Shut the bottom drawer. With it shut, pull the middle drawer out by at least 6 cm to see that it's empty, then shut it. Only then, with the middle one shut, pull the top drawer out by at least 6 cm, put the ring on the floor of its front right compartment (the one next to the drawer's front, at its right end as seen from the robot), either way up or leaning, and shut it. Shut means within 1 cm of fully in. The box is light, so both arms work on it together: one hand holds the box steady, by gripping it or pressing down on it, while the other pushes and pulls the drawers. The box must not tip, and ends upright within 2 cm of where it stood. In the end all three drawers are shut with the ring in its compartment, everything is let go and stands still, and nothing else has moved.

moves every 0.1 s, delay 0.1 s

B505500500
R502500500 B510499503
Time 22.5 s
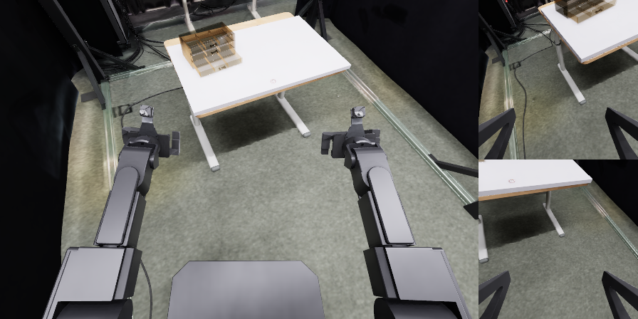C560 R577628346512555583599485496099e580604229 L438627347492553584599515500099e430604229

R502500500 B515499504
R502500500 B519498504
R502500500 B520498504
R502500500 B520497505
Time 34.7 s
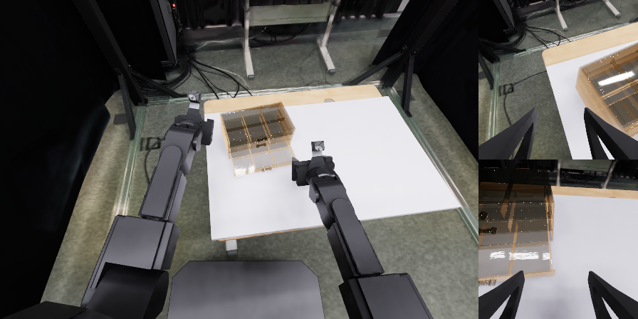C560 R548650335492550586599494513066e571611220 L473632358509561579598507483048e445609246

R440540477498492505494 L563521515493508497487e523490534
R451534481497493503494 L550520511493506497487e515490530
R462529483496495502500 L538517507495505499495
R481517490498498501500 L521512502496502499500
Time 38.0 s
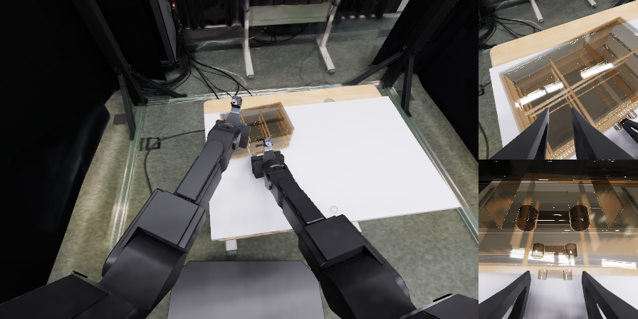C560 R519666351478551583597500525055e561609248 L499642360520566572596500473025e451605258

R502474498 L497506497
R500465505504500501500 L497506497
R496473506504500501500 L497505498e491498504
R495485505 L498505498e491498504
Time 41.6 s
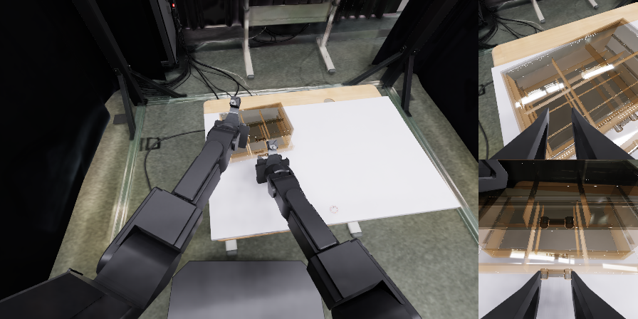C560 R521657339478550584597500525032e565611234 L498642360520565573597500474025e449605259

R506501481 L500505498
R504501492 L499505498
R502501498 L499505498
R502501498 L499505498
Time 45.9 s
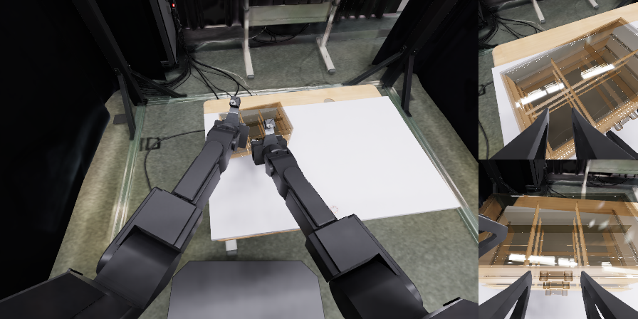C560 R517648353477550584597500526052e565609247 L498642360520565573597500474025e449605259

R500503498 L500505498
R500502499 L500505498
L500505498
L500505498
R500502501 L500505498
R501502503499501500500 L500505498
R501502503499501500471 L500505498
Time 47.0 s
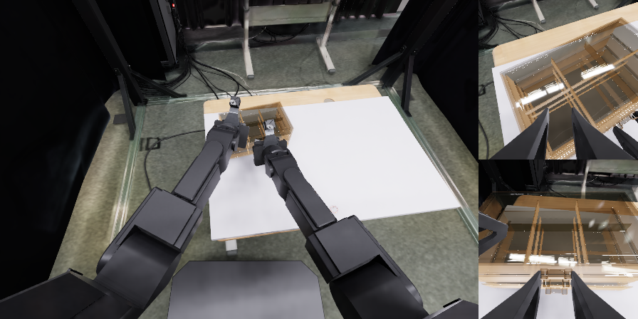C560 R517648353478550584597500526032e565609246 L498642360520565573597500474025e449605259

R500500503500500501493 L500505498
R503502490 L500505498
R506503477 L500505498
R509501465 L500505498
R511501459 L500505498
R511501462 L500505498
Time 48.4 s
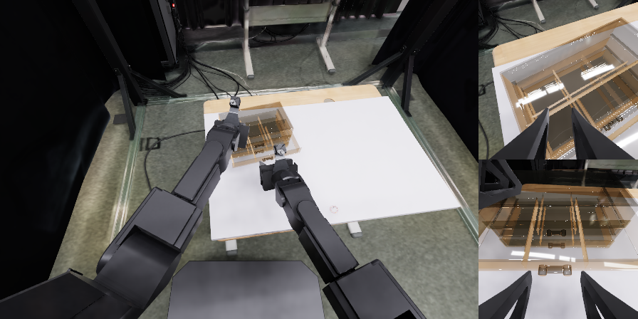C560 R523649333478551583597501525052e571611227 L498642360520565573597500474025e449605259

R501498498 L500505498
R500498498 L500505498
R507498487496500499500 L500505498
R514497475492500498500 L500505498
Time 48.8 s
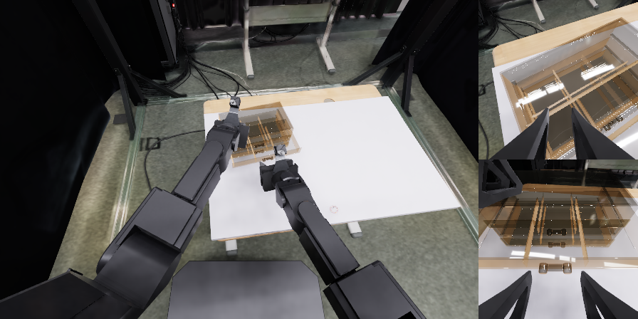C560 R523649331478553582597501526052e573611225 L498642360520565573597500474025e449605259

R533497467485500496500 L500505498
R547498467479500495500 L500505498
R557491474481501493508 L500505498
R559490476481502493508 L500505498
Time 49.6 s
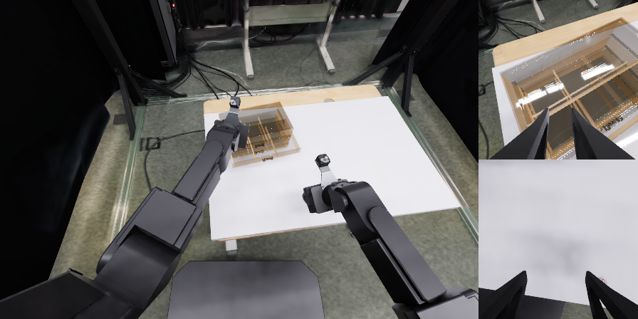C560 R557651304489593534596502526064e596603217 L498642360520565573597500474025e449605259

R548506478481501494505 L500505498
R542516486485501495500 L500505498
R523527497490502498500e514492516 L500505498
R511532508496503498500e505498519 L500505498
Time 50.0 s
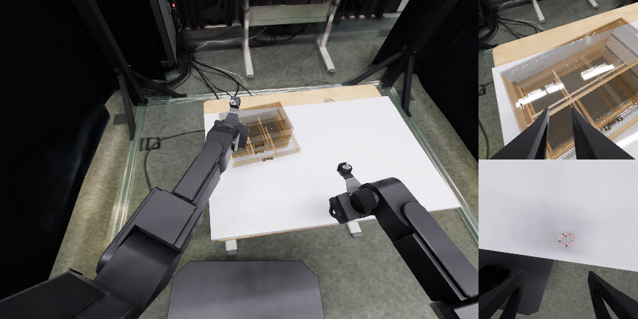C560 R574654294495599510596502527069e607597217 L498642360520565573597500474025e449605259

R504518511 L500505498
R502507508 L500505498
R500502505 L500505498
R500502506 L500505498
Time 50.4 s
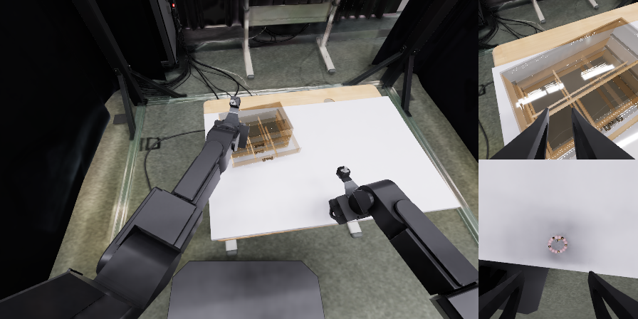C560 R576660295497600507597501526069e608596221 L498642360520565573597500474025e449605259

R500502506 L500505498
R500502505 L500505498
R499501505 L500505498
R499500503 L500505498
R500500502 L500505498
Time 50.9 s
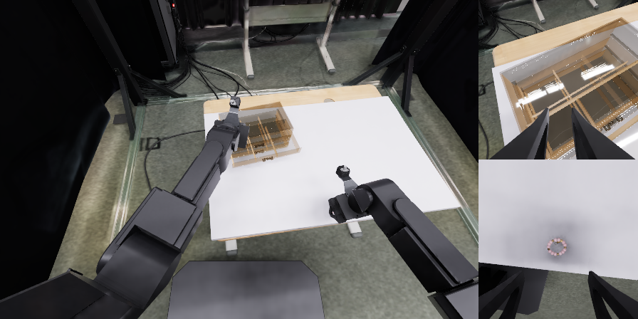C560 R576660296497600507597501525069e608596221 L498642360520565573597500474025e449605259

L500505498
L500505498
L500505498
L500505498
L500505498
R499506504 L500505498
R498512509501499500500 L500505498
R497516509 L500505498
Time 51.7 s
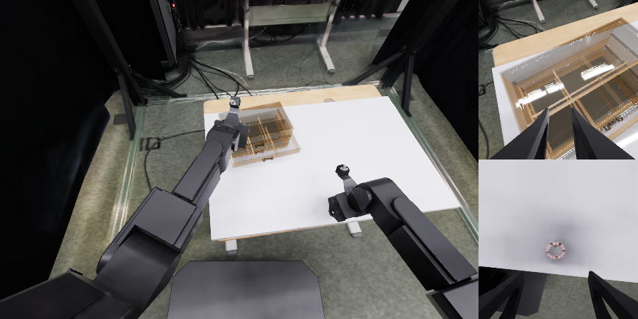C560 R576662298497600509597500525069e607597223 L498642360520565573597500474025e449605259

R498517507 L500505498
R500515503 L500505498
R500512501e502499507 L500505498
R500510498e503498505 L500505498
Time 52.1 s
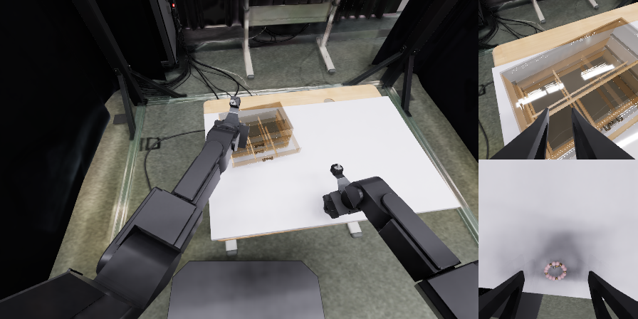C560 R575667301497600509597500525069e605598226 L498642360520565573597500474025e449605259

R501509498 L500505498
R505505498 L500505498
R504502499 L500505498
R503501499 L500505498
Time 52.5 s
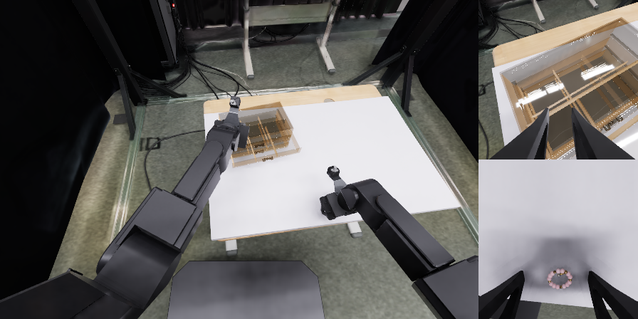C560 R574669300497600508597501526069e605598227 L498642360520565573597500474025e449605259

R503501499 L500505498
R503501499 L500505498
R503501499 L500505498
R503501499 L500505498
R503501499 L500505498
R503501499 L500505498
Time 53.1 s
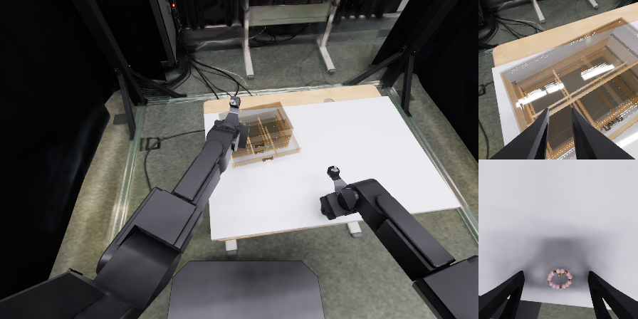C560 R574669300497600508597501526069e605598227 L498642360520565573597500474025e449605259

R504501499 L500505498
R503501499 L500505498
R503501499 L500505498
R502501499 L500505498
R502501499 L500505498
L500505498
L500505498
R502501499 L500505498
L500505498
L500505498
L500505498
L500505498
L500505498
R501501499500500500460 L500505498
R501501499500500500460 L500505498
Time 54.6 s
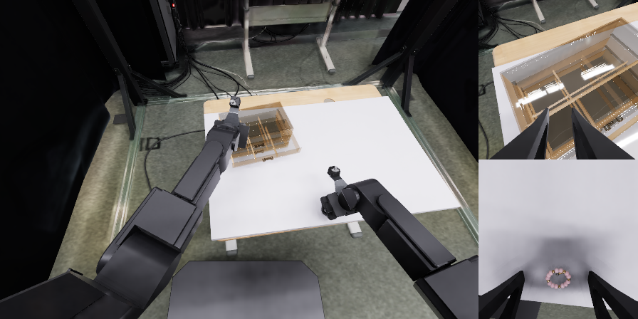C560 R575669301497600509597500526055e606598227 L498642360520565573597500474025e449605259

R496501499500500501460 L500505498
R494501500500500501478 L500505498
R494500500500499501493 L500505498
R496500500500499501495 L500505498
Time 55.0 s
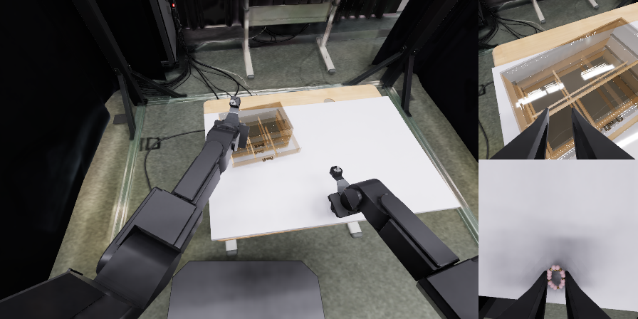C560 R576669300498600508597500526018e606597227 L498642360520565573597500474025e449605259

R496500500500500501495 L500505498
R497500500500500500495 L500505498
R495487502500499501505 L500505498
R494473504 L500505498
R482461522504499501500 L500505498
R472455537507499501500 L500505498
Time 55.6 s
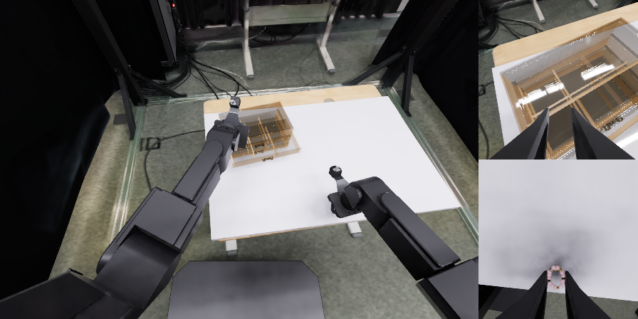C560 R575666299498600504597501526018e606597229 L498642360520565573597500474025e449605259

R465454550508499502500 L500505498
R456454553508498504500e486501546 L500505498
R457459549506498502500e486498549 L500505498
R461461547505497501500 L500505498
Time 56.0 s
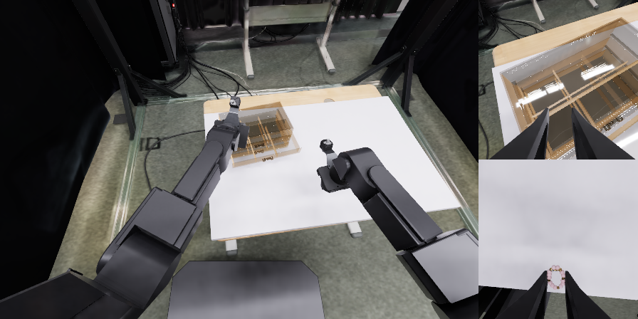C560 R562650317498600509597500525018e600598243 L498642360520565573597500474025e449605259

R459469550506498502500 L500505498
R456479549505499502500 L500505498
R460492547e472491550 L500505498
R463499546502500501500e473486549 L500505498
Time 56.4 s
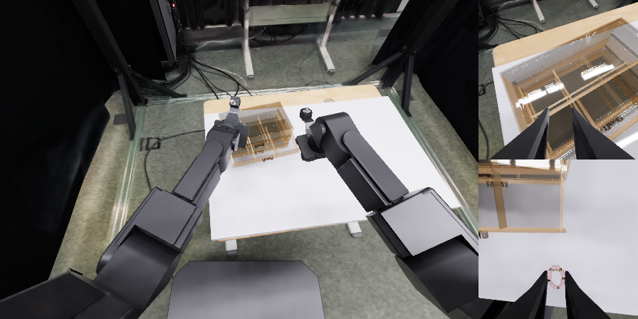C560 R547641333495599515597501526018e591597258 L498642360520565573597500474025e449605259

R474502538 L500505498
R479504526500500500500 L500505498
R489504512 L500505498
R496501504 L500505498
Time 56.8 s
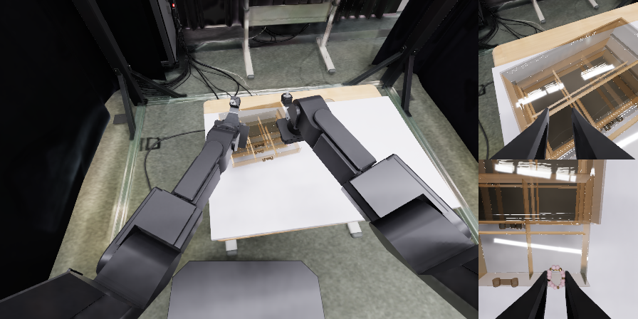C560 R537641346495598517597501526018e583594271 L498642360520565573597500474025e449605259

R500498503 L500505498
R500498503 L500505498
R501498503 L500505498
R501497503 L500505498
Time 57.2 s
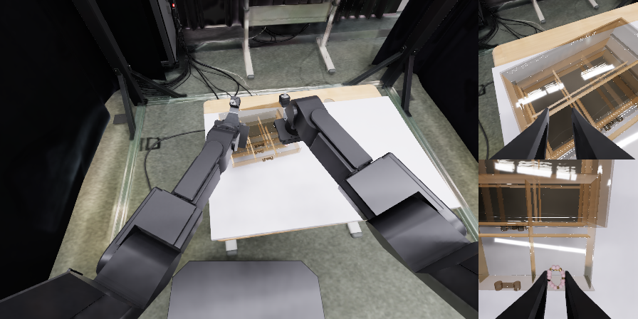C560 R536642346495598517597501526018e581594272 L498642360520565573597500474025e449605259

R500497503 L500505498
R499497502 L500505498
L500505498
L500505498
L500505498
L500505498
L500505498
R501508500501501500500 L500505498
R502516500 L500505498
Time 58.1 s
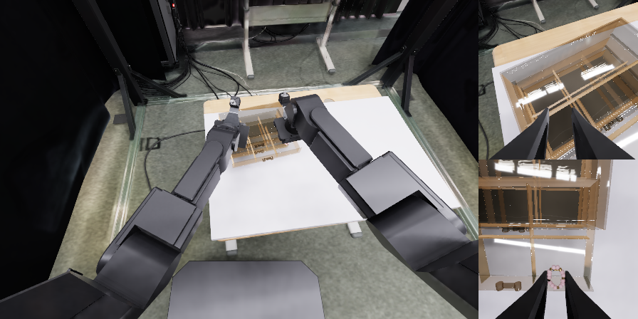C560 R536641348494598519597501526018e581593273 L498642360520565573597500474025e449605259

R502521496 L500505498
R504525494 L500505498
R501522494 L500505498
R499520493 L500505498
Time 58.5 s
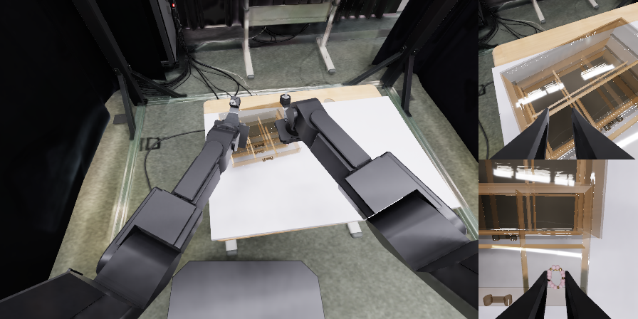C560 R538645349495598521597500525018e581593273 L498642360520565573597500474025e449605259

R497515493498500500514e500500500 L500505498
R498511493498500500513e501500500 L500505498
R502508494498500499508 L500505498
R504506496 L500505498
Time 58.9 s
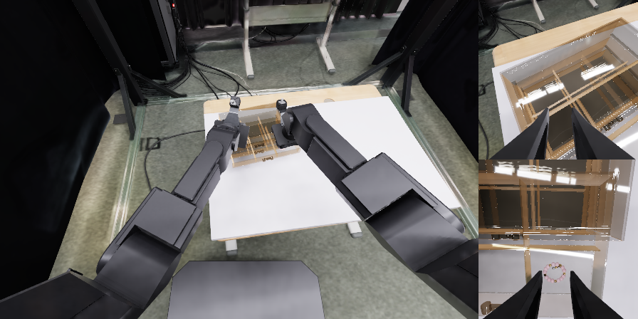C560 R536649348494598519596500526030e581593273 L498642360520565573597500474025e449605259

R504506496 L500505498
R504506496 L500505498
R504493497501501500500 L500505498
R503478498503501500500 L500505498
R501471487510499502500 L500505498
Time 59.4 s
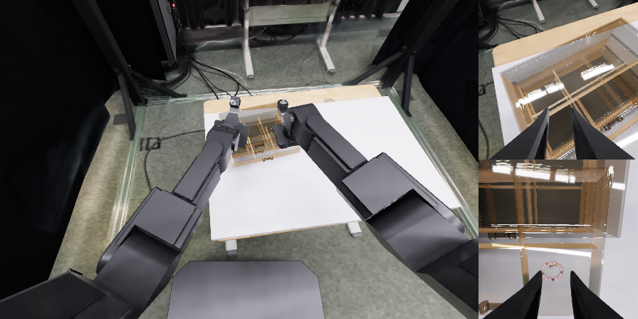C560 R537648348496598519597500525030e582594271 L498642360520565573597500474025e449605259

R496471474516498505500 L500505498
R495494456517498506500 L500505498
R494508453518499506500e520520439 L500505498
R492518467512499505500e509514458 L500505498
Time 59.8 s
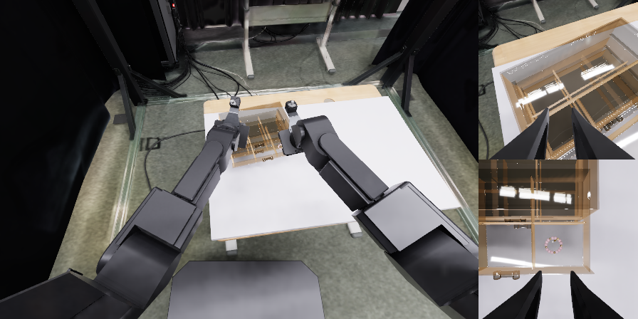C560 R538642337490590543597500523030e589598258 L498642360520565573597500474025e449605259

R492521485508497503500 L500505498
R493512498504499501500 L500505498
R497508496 L500505498
R494503496 L500505498
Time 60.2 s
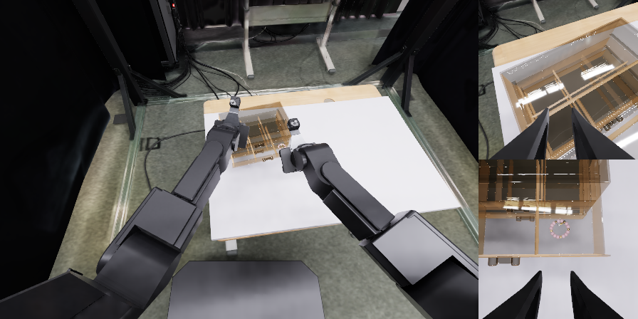C560 R538647334488586550597499524030e591601250 L498642360520565573597500474025e449605259

R494502496 L500505498
R495502497 L500505498
R495502497 L500505498
R495502497 L500505498
R497502497 L500505498
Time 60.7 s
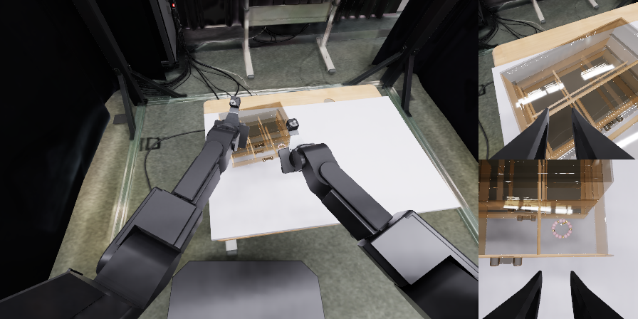C560 R536647334488586550597499525030e590601250 L498642360520565573597500474025e449605259

R499502497 L500505498
R500502498 L500505498
L500505498
L500505498
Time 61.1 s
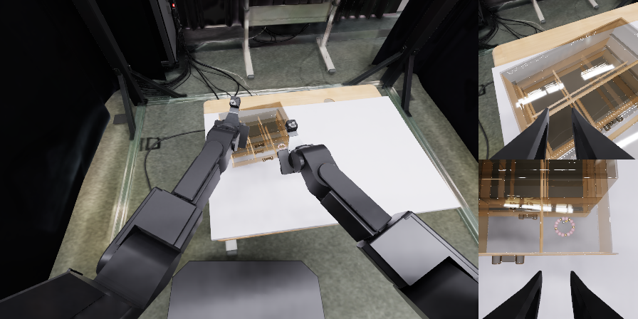C560 R536647333488586549597500525030e590602249 L498642360520565573597500474025e449605259

L500505498
R497501507 L500505498
R495502514500499501500 L500505498
R493502522 L500505498
R494497530 L500505498
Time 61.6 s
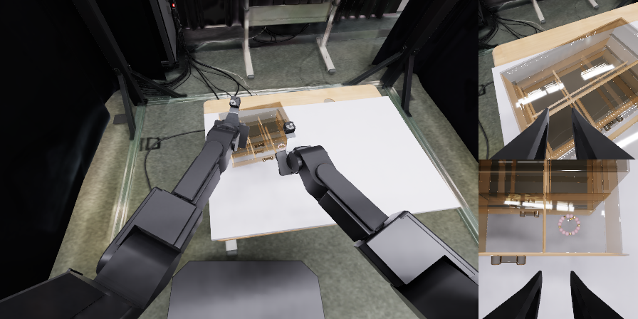C560 R535650334487587547597500525030e588602251 L498642360520565573597500474025e449605259

R493493539 L500505498
R492495542 L500505498e495498504
R492496541 L500505498e494498504
R493496538 L499505498
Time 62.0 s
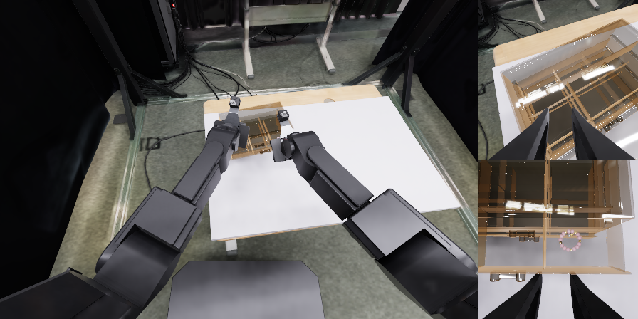C560 R531649347487587548597500526030e583600261 L498642360519565573597500474025e448604259

R496497529 L500505498
R497497523 L500505498
R500497514 L500505498
R500496510 L500505498
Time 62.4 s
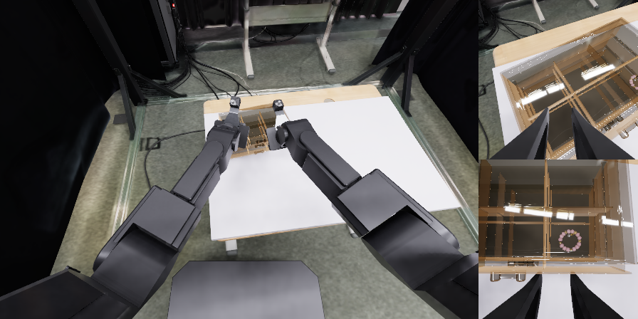C560 R530649354487587548597500525030e579598267 L498642360519565573597500474025e448604260

R503495498 L501500501
R505494488 L501495504
R507486475508499503500 L502483507
R512484464513499504500 L503471509
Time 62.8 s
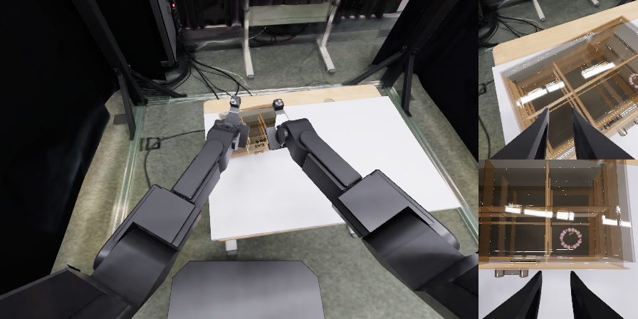C560 R529648352486586550597501525030e581598265 L498642360519567571597501474025e447604260

R513484464514500504500 L504461508e493495511
R508479475515500504500e517510457 L507450509505501497500e492495510
R504479492510500503500 L511453511507503497500
R502487500504500502500 L518456515510502495500
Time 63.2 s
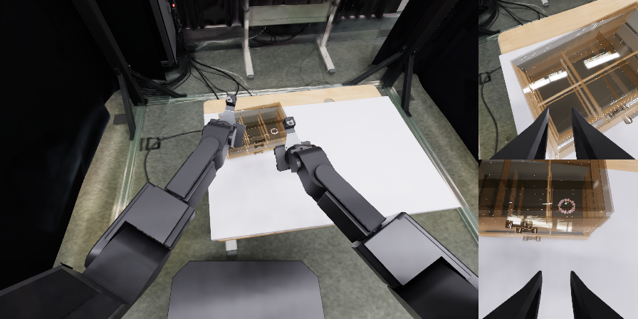C560 R533645339483576562597500526030e588603249 L494641358515573566597502476025e444603261

R504491506 L518464514508502496500
R505492506 L518467512507502496500
R505492506 L518467512508503496500
R505492506 L519467512508503496500
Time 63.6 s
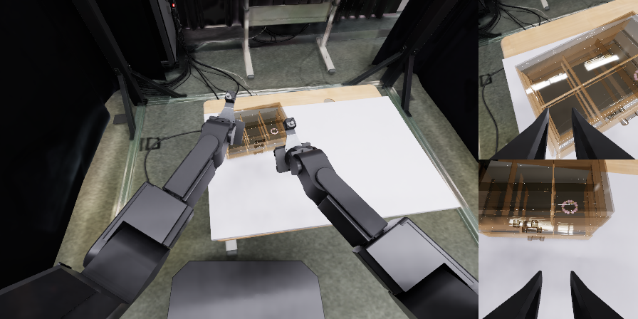C560 R532644338482575563596501526030e588603247 L494638359515572568597501476025e444603261

R504494504 L514474510506502497500
R502497503 L511486504503501498500
R500498502 L508495500
L505498500
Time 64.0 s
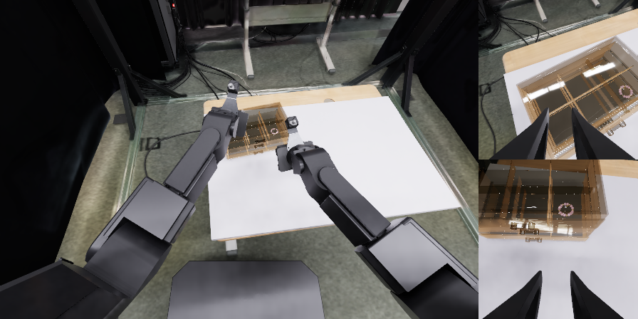C560 R533643338482575564597500526030e589603247 L497631362518568571597501475025e445602263

R500499502
R501499502
hold
hold
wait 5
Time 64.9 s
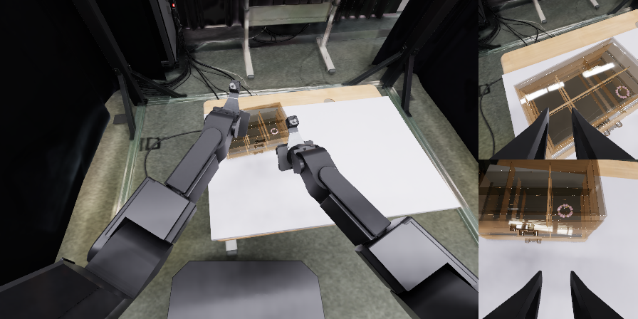C560 R534643339482575564597500526030e589603247 L498631361519568571597500475025e445602263

hold
hold
hold
hold
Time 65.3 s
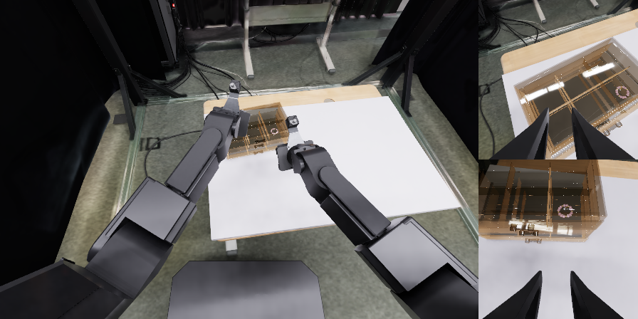C560 R534643339482575564597500526030e589603247 L498631361519568571597500475025e445602263

done
